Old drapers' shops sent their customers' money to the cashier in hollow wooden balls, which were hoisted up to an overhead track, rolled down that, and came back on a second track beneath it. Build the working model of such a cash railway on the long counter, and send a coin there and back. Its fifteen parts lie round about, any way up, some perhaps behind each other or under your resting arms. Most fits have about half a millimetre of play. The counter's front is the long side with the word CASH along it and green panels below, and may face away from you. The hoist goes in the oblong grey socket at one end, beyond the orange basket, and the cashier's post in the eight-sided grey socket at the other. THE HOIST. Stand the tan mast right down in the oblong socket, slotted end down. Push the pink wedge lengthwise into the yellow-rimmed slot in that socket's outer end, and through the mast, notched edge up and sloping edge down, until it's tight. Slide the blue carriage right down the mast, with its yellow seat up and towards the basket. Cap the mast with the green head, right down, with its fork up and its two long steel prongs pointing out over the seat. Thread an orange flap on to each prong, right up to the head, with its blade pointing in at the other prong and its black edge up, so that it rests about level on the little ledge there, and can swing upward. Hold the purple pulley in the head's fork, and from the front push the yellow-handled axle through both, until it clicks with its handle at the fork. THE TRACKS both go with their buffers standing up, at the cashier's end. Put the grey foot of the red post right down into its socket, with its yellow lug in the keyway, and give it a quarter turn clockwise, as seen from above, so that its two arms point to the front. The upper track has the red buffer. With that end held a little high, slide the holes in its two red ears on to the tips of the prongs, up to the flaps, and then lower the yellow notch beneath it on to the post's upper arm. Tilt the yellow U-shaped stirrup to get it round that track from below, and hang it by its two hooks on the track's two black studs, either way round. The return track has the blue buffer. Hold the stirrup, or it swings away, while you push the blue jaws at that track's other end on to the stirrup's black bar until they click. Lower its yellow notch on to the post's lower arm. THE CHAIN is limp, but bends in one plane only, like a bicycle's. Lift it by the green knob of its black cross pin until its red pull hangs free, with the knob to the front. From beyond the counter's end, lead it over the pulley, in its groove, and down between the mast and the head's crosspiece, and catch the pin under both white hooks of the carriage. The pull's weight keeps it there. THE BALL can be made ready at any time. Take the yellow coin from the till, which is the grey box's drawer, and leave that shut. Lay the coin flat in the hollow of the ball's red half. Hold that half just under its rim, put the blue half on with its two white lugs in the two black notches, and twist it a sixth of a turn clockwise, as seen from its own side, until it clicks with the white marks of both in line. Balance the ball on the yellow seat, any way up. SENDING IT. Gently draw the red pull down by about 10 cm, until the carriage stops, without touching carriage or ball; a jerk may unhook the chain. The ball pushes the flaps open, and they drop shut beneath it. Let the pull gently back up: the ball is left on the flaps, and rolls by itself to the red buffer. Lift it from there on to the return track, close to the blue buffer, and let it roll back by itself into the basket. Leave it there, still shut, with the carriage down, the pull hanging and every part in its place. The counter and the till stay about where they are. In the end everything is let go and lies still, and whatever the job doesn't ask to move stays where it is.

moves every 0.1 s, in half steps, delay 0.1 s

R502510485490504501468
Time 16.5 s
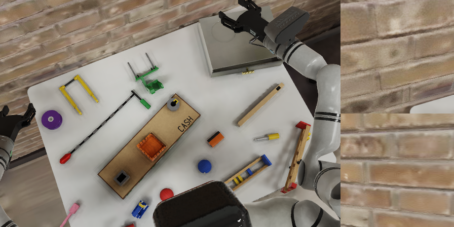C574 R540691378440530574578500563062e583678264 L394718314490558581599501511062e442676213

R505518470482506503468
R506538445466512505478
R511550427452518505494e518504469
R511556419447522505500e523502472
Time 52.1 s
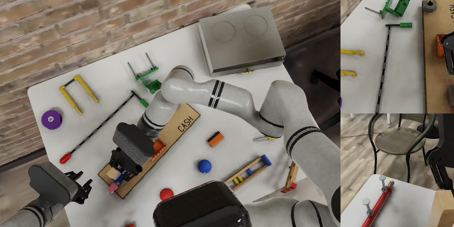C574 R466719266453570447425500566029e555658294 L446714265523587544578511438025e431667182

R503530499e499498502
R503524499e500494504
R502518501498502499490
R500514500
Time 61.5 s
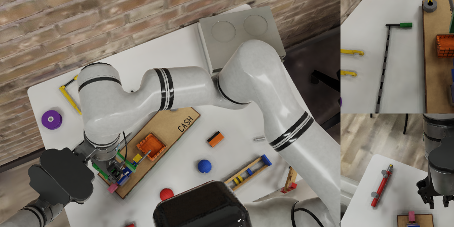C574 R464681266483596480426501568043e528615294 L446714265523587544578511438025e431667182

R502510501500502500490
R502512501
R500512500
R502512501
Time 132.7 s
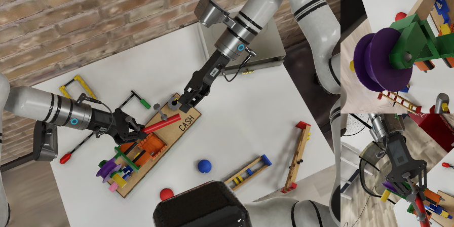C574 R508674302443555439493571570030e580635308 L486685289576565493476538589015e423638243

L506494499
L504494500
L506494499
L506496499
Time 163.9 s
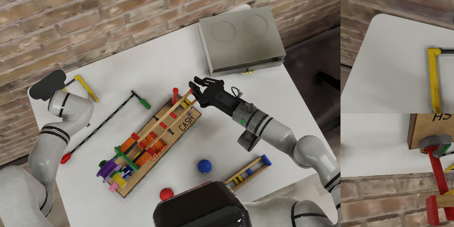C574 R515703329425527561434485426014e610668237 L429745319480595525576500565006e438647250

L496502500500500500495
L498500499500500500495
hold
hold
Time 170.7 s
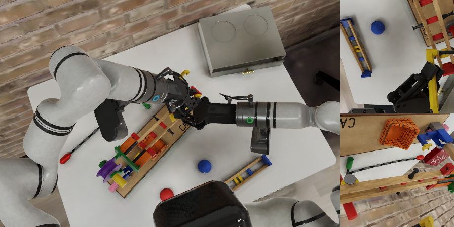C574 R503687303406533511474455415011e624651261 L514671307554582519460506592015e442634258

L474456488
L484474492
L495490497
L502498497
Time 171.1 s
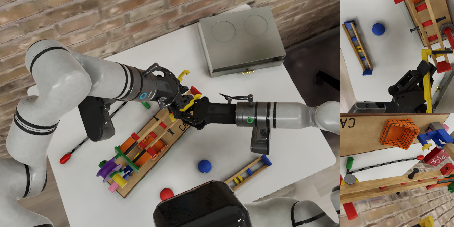C574 R503687303406533511474455415011e624651261 L510665306554582519460505592015e440630258

L502500497
L502500497
L502500497
L502500497
L502500497
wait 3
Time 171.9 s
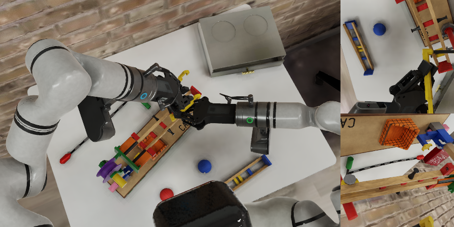C574 R503687303406533511474455415011e624651262 L510665305555582519460506592015e440629258

hold
R496496483497494498490 L489484502505506503500
R492492464493488496490 L480468506512512507500
R488484421486472489490 L465462506522518514500
R489478391478460482490 L457466501528524520500
R501486382481454474490 L442488487515498517500
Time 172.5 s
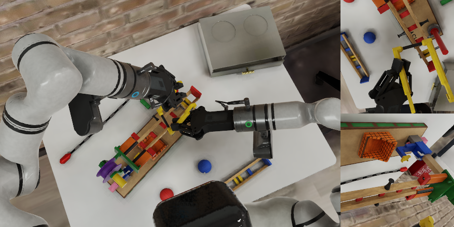C574 R502685291408538496482448417011e624645269 L505660306551583522471493595015e437626257

R515498386483454468490e472442589 L432506473502470508500
R528518404489458462490e462452582 L417518466489454502500
R534532420496460462490 L412516470482448495500
R541554446501466461490 L429510481489472498500
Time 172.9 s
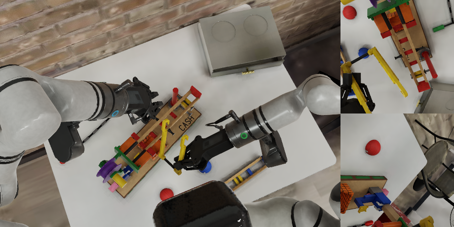C574 R505687269426556463493439421011e618634287 L492660300542586530451493587015e430626252

R544568464507470459490 L446504492499498502500
R544588490515472457490 L480504506505512503500
R542602508520474458490 L502510515507516504500
R531606529526478462490 L509506513506508502500
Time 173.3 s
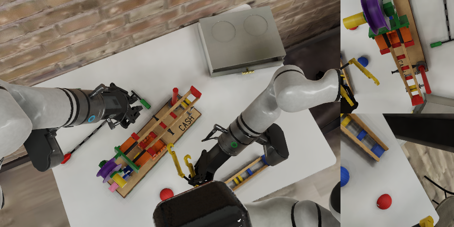C574 R515703263455577455490446417011e605629300 L484662299540587529451494587015e425627248

R523604543532480468490e412526534 L503500507
R509574539527486479490e436528519 L498500503
R502546523517490487490 L497500505
R498520511508494495490 L497500505
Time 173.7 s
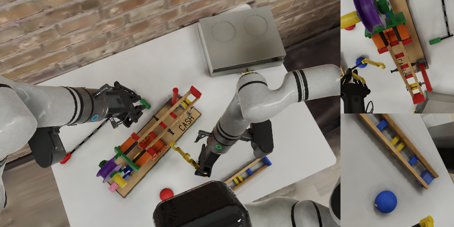C574 R520721271477592468490465407011e590632307 L485662300541586530453492588015e425628248

R498506503 L497500505
L497500505
L497500505
hold
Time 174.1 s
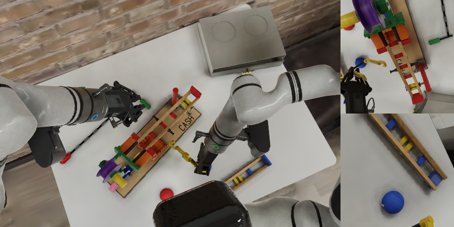C574 R520723272479593469491467406011e588633307 L485662300541586530453492588015e425628248

hold
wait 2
R484500514
R468500527
R460498534
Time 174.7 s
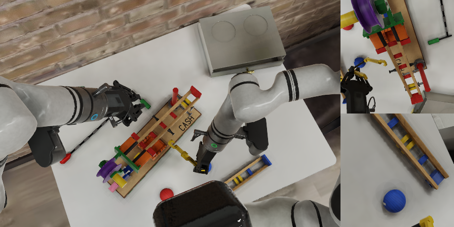C574 R517723275479593469491467406011e585633308 L484662300541586530452492587015e425628248

R459498531
R459498531499502502490
R459496531
R465500530508500510490
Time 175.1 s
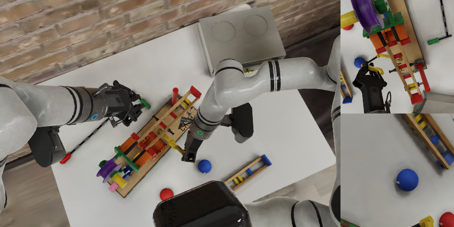C574 R510723281479593469491467406011e581634308 L484662300541586530452492587015e425628248

R467504526516496520490
R477506526522496526490
R483508527525496528490
R488510523525496528490
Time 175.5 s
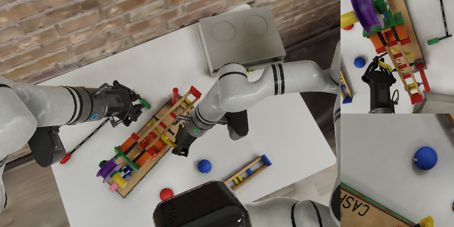C574 R504724286466592479498477403011e584635307 L484662300541586530452492587015e425628248

R488510523525496528490e559536471
R488510519521498527490e559542464
R487510513516500524490
R489508510512498522490
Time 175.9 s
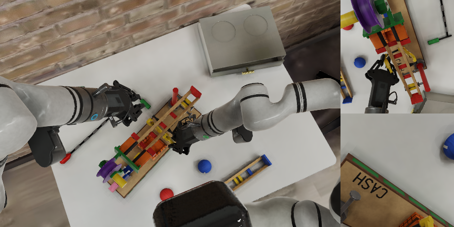C574 R501726290449586493503494400011e595641302 L484662300541586530452492587015e425628248

R489506507509498520490
R491506506507500519490
R490508505509500520490
R492508505506500516490
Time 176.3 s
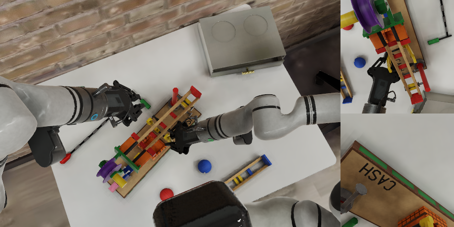C574 R498727292437578498505502400011e601646296 L484662300541586530452492587015e425628248

R496504502502500508490
hold
hold
hold
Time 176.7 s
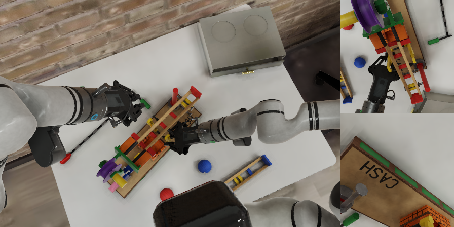C574 R497728292433574499505504400011e604648293 L484662300541586530452492587015e425628248

hold
R504498505496500502490
R509498508494500506490
R509498513495502504490
R505500510495502504490
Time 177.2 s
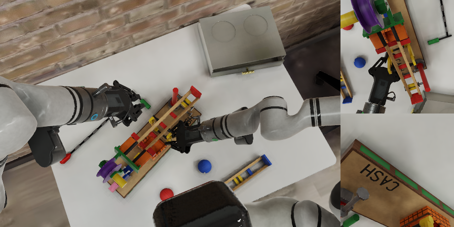C574 R499728293431573497505501400011e604645295 L484662300541586530452492587015e425628248

R505500508496500507490
R505506508
R500506507
R497508501
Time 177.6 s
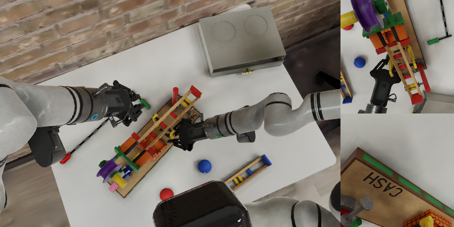C574 R500729294429571496505499400011e603640298 L484662300541586530452492587015e425628248

R498512499
R497506498
hold
hold
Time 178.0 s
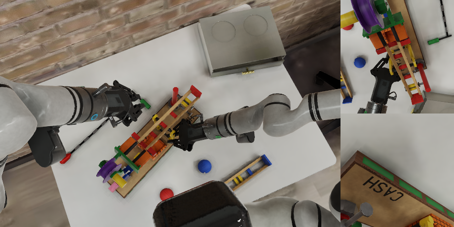C574 R500731295429571496505499400011e602641298 L484662300541586530452492587015e425628248

hold
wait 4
R500500500500500500514
R500500500500500500510
R500500500500500500508
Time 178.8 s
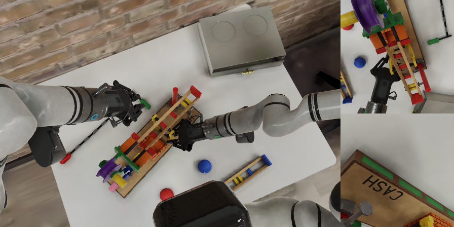C574 R500731294429571496505499400015e602641298 L484662300541586530452492587015e425628248

hold
hold
hold
R516500501
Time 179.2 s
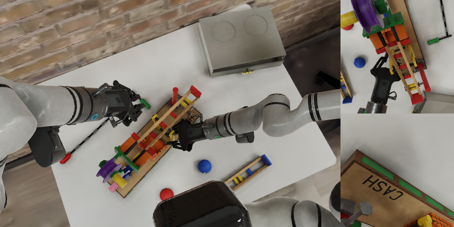C574 R500731294429571496505499400020e602640298 L484662300541586530452492587015e425628248

R532502501
R550500508501500498532
R555496511501500498532
R557482503506498494522
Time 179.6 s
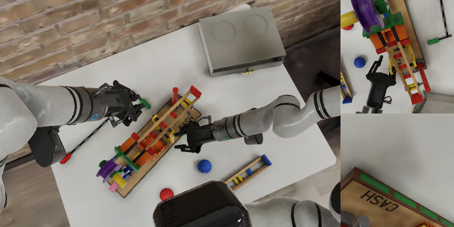C574 R507731293430571495505498400038e603634300 L484662300541586530452492587015e425628248

R557472489510494492506
R587482479516484482500
R614494477527470472500
R612490476532456475500
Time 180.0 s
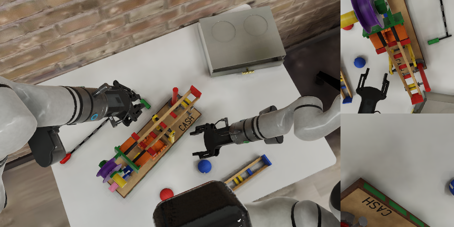C574 R520726290436577495516507401051e612625296 L484662300541586530452492587015e425628248

R605490472531446482500
R593476469520450487500
R582462467512458489500
R588470459492476486500
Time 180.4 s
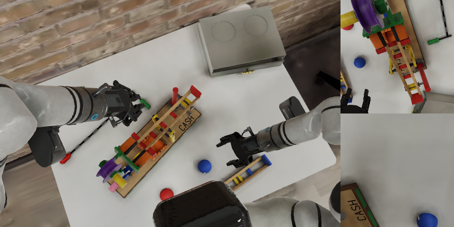C574 R540723282449585490552522417051e614609293 L484662300541586530452492587015e425628248

R594474456482488484500e559476426
R588486451473500483500e547492440
R579510465472512480500
R548524495484508488500
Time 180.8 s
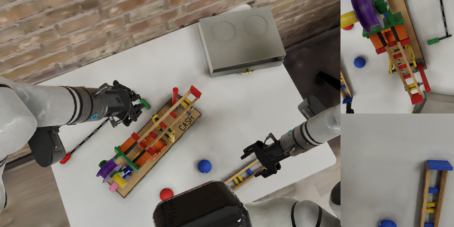C574 R557720274460589477560507420051e622605284 L484662300541586530452492587015e425628248

R529526502492506495500
R512516500497504498500
R504504498
hold
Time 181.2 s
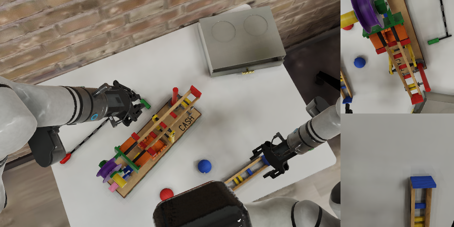C574 R562724274463589474557500418051e623607284 L484662300541586530452492587015e425628248

hold
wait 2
R507514504502500497500
R512526507504500493500
R518546513510498488500
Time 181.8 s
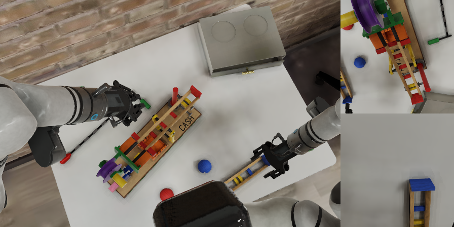C574 R563726275465590475557499418051e622608285 L484662300541586530452492587015e425628248

R523560519512498484500
R514556519512496489500e501552506
R511550516511496490500e514560490
R508542498504498493500
